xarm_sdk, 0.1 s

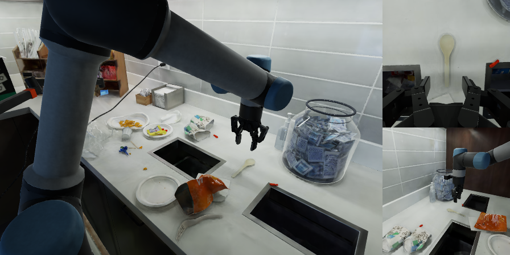R 615 -11 120, -2 0 -100, 2 -100 0, 51. Camera 18 -344 527, 61 64 -47, 72 -69 0
arm.set_servo_cartesian([614.7, -11.3, 119.6, -179.9, 0.9, 1.4])
arm.set_gripper_position(509)

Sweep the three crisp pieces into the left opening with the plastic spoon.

arm.set_servo_cartesian([615.0, -12.4, 130.5, -180.3, 0.0, 1.4])
arm.set_gripper_position(506)
